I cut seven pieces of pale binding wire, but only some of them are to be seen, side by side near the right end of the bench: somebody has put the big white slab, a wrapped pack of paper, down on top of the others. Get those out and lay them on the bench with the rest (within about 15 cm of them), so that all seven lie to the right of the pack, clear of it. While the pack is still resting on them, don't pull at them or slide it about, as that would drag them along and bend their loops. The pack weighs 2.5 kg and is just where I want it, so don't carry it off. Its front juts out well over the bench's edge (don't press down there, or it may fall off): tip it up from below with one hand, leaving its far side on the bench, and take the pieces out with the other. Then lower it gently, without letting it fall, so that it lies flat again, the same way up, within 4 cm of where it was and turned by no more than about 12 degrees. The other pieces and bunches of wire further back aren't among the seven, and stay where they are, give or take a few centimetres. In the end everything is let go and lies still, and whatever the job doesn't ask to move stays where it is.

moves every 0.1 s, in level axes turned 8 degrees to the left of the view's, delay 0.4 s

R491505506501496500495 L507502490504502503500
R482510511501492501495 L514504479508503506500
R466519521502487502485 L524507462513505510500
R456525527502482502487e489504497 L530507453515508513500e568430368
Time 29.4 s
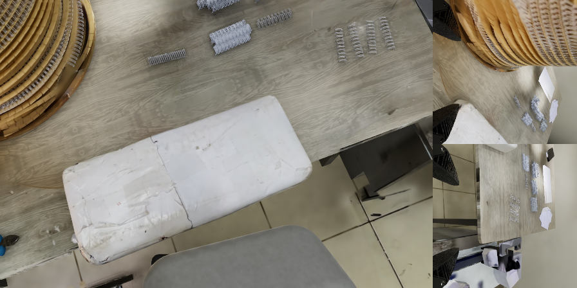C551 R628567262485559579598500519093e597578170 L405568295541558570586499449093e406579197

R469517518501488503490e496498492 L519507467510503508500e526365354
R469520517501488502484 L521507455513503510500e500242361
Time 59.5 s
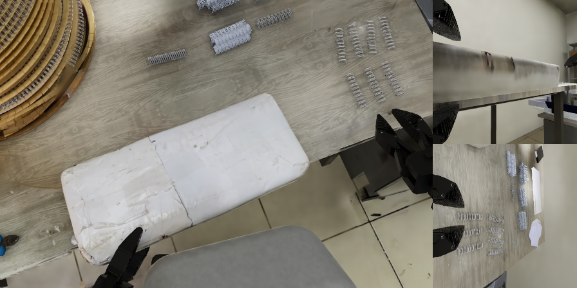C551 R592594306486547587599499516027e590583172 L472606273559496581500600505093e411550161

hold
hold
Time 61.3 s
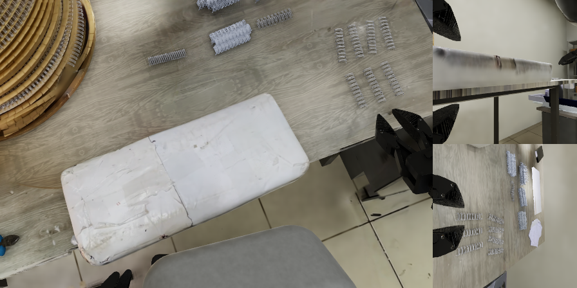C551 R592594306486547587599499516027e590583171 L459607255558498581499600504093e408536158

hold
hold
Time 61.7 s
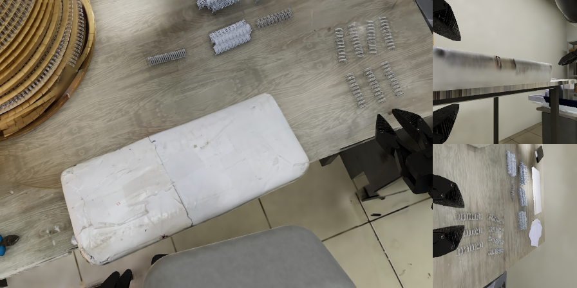C551 R592594306486547587599499516027e590583171 L459607255558497581499600504093e408536158

hold
hold
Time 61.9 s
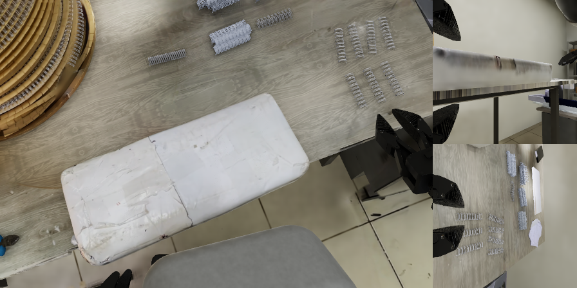C551 R592594306486547587599499516027e590583171 L459607255558497581499600504093e408536158

done
